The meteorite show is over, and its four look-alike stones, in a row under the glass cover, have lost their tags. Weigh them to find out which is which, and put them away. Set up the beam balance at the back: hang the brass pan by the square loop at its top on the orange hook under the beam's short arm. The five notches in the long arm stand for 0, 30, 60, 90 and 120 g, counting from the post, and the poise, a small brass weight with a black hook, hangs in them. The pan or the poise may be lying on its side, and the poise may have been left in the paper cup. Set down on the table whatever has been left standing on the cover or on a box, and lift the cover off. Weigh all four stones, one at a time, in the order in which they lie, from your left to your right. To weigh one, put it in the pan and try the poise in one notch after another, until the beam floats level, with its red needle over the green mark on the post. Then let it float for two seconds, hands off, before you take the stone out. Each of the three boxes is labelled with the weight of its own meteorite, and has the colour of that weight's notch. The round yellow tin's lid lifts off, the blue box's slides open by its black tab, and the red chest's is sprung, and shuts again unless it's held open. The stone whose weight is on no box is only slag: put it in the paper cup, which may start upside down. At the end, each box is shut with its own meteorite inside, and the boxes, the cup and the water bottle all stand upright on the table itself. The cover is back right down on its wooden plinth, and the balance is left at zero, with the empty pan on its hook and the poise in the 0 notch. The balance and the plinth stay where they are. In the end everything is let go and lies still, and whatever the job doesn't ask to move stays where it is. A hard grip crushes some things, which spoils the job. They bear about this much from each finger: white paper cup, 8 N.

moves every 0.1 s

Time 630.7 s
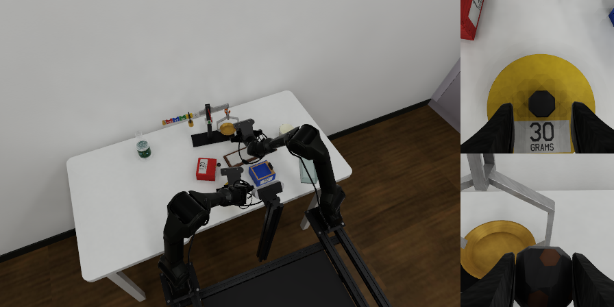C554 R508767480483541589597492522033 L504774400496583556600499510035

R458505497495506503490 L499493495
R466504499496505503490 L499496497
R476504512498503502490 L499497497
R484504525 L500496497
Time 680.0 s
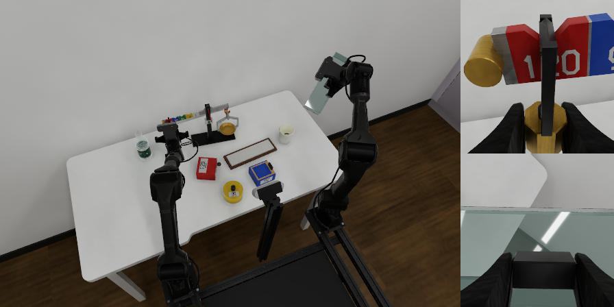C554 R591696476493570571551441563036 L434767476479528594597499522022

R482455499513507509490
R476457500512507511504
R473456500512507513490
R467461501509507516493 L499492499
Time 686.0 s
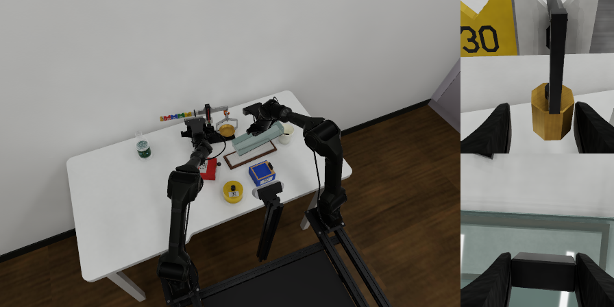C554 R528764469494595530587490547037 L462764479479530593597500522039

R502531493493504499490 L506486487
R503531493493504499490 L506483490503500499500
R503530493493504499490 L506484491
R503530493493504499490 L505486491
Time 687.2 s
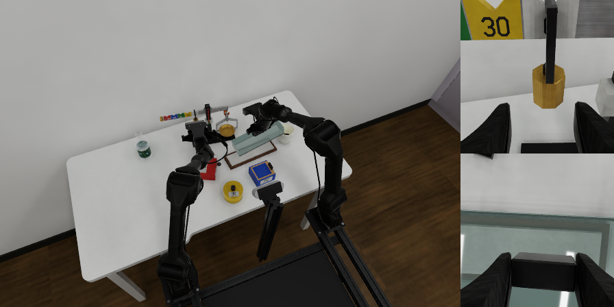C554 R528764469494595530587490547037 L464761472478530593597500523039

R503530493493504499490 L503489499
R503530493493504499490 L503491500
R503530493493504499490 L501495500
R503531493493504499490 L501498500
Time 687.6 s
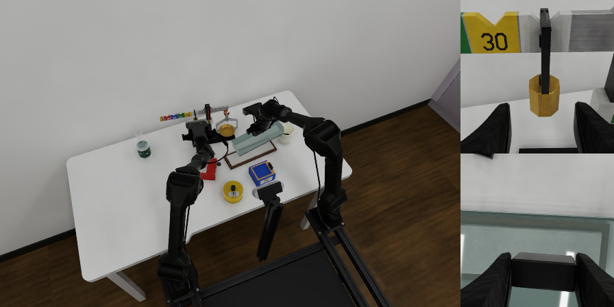C554 R528764469494595530587490547037 L464759472479528594597499522039

R503531493493504499490
R503531493493504499490
R503530493493504499490
R503530493493504499490
R500500500500500500490
hold
R500503499
R500503499
R500504499
R501503500
R501503500
R500503499
R500503499
R500503499
R500497499
R500490499
R500485499
R500480499
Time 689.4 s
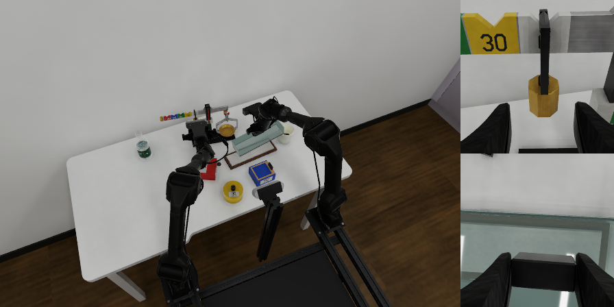C554 R528764469495596529587490548038 L464759472479528594597499522039

R500481500
R500481501
R497482499502502502490
R494483496501503503490
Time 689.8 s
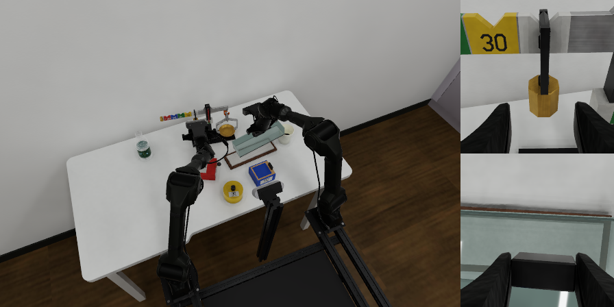C554 R528764468496596526588490547037 L464759472479528594597499522039

R493483494500504504490
R493483491499504504490
R494483492500504504490
R496484494500503503490
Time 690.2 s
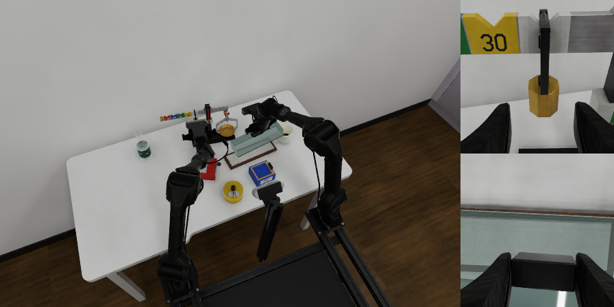C554 R526764467495596526588493546037 L464759472479528594597499522039

R498485496500503503490
R499485497501503502490
R499494497501503502490
R499503497501503502490
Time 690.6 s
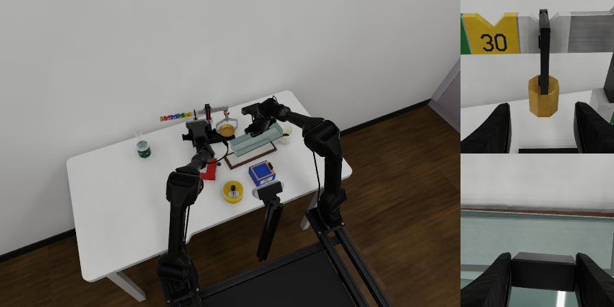C554 R526763466494596526589493545037 L464759472479528594597499522039

R500503498
R501510498
R503515497
R504516497
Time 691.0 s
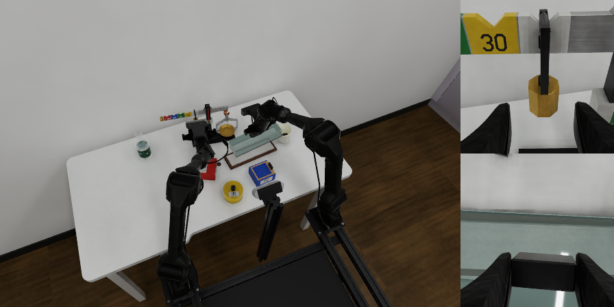C554 R525764466492596528589494546037 L464759472479528594597499522039

R503519497498502499490
R503522497497502499490
R503524497497502499490
R504526498497502499490
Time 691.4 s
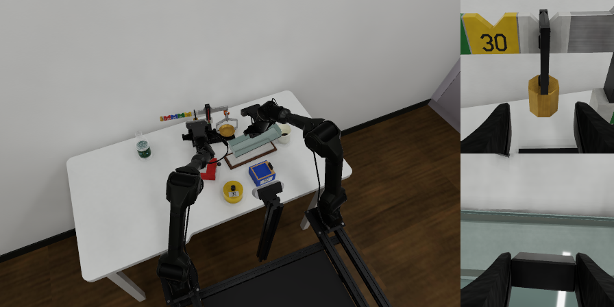C554 R525764466492595529589493546038 L464759472479528594597499522039

R504528498497502499490
R504530499497502499490
R504530499497502499490
R504529499497502499490
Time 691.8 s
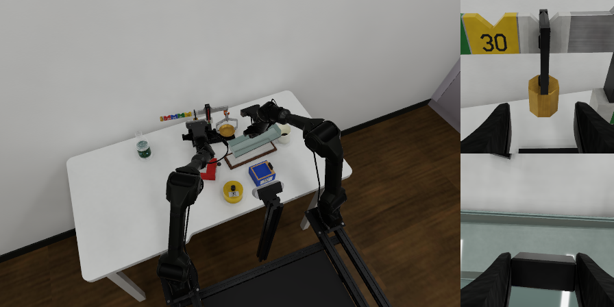C554 R524764466492595530589493546038 L464759472479528594597499522039

R505529499496502499490
R505528499496502499490
R505528499496502499490
R505528499496502499490
R506528499496502499490
R506528499496502499490
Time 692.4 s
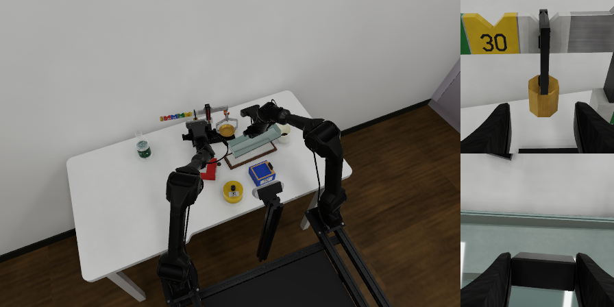C554 R524764466491595531589493546038 L464759472479528594597499522039

R506528499496502499490
R506528499496502499490
R506528499496502498490
R506528499496502498490
R506528499495502499490
R506528499495502498490
R500500500500500500490
hold
R501504499
R502504500
R502505500
R502505500
R502504500
R502505500
R502505500
R502505500
R502499500
R502493499
R502488499
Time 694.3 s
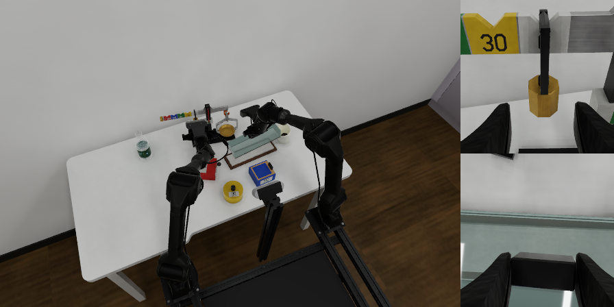C554 R524764466491595530589494546038 L464759472479528594597499522039

R502483500
R502479502
R501475503
R499471506504499501490
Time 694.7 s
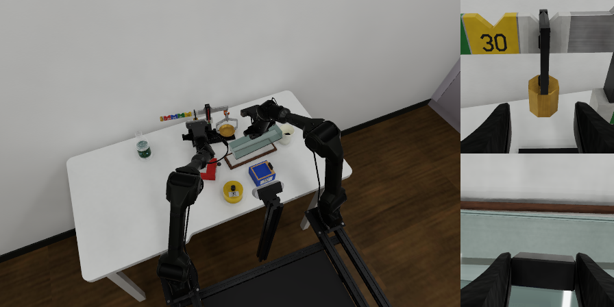C554 R525763463494597525589494545038 L464759472479528594597499522039

R498468508505499502490
R498472508505499502490
R499475508506499502490
R499478507506499502490
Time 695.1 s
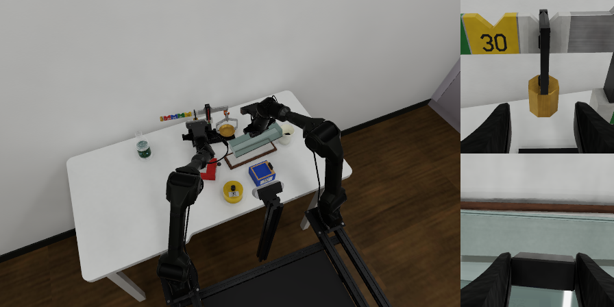C554 R525760464494597524589494545038 L464759472479528594597499522039

R499480507506499503490
R499480508506499503490
R499480508506499503490
R498482507505499502490
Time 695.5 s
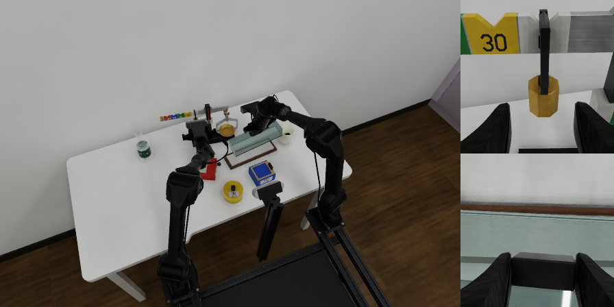C554 R524758464493596526589495545038 L464759472479528594597499522039

R499487506504499502490
R500494504
R501499502
hold
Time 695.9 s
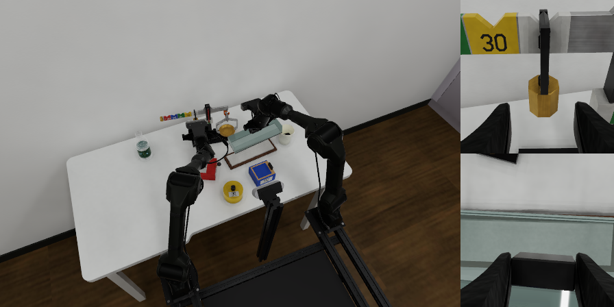C554 R524755465491595529589495545038 L464759472479528594597499522039

hold
hold
hold
hold
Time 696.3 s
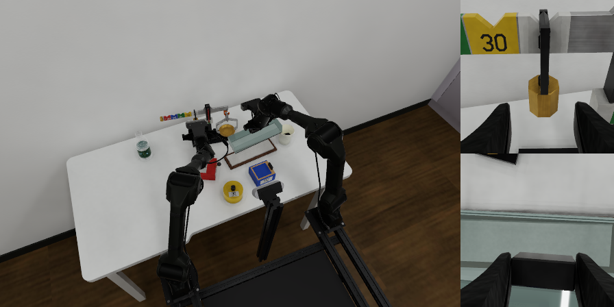C554 R524755465491595529589494545038 L464759472479528594597499522039

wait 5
R495501495499500502490
R490502491498499505490
R486503487498499508490
R484502485497499510490
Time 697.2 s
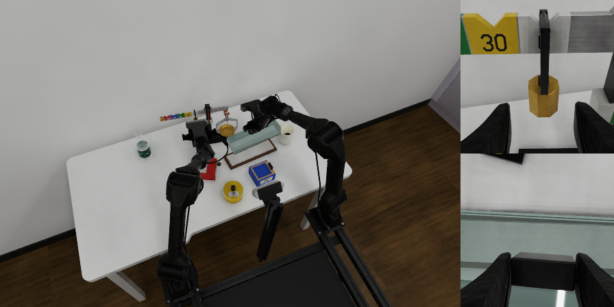C554 R523756464487595528589498545038 L464759472479528594597499522039

R487500489498499507490
R491498492499499505490
R494497495
R496498496
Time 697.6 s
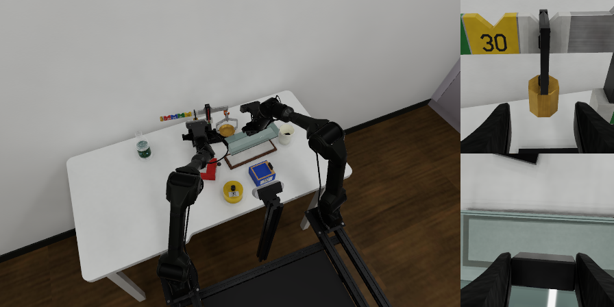C554 R521757463483595528589502546038 L464759472479528594597499522039

R496508496
R496518496
R496524497
R496525498
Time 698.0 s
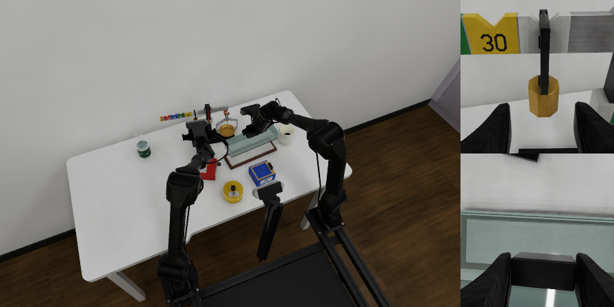C554 R520760462482594528589503546038 L464759472479528594597499522039

R497524498
R497518498
R497515498
R498514498
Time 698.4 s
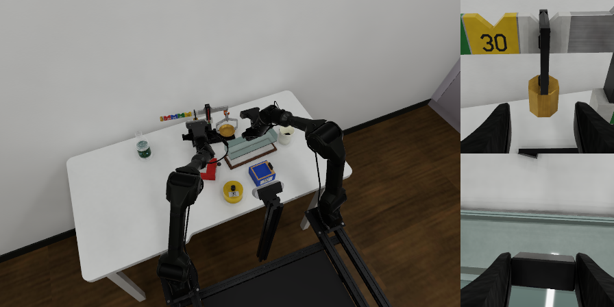C554 R520765462482594529589503546038 L464759472479528594597499522039

R498515498
R498513498
R498513498
R498513498
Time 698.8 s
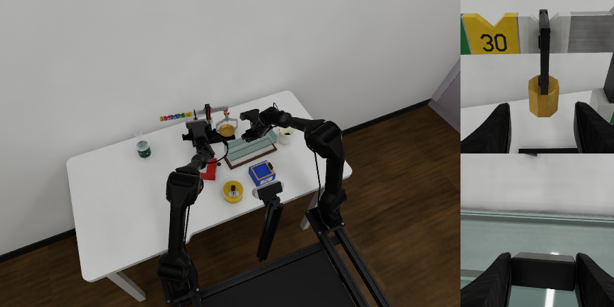C554 R520767462482594529589503546038 L464759472479528594597499522039

R499514498
R499514498
R499511498
R499508498
